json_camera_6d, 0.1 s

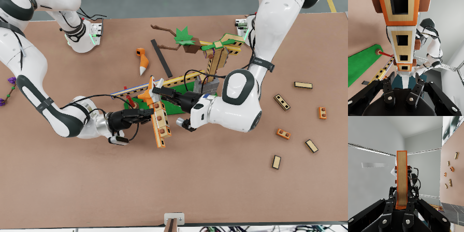R -76 -10 752, 92 -19 -35, 39 25 88, 31. L -55 -83 765, -83 -28 48, -41 -27 -87, 67. Camera 1046, -2 -34 -94
{"right": {"position": [-0.076, -0.010, 0.752], "rotation": [0.082, 0.948, -0.309, 0.393, 0.254, 0.884], "gripper": 0.031}, "left": {"position": [-0.055, -0.083, 0.765], "rotation": [-0.371, 0.922, -0.109, -0.409, -0.267, -0.873], "gripper": 0.067}}

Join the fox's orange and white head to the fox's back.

{"right": {"position": [-0.076, -0.011, 0.752], "rotation": [0.082, 0.948, -0.309, 0.393, 0.254, 0.884], "gripper": 0.000}, "left": {"position": [-0.073, -0.081, 0.771], "rotation": [-0.350, 0.931, -0.106, -0.411, -0.254, -0.876], "gripper": 0.067}}
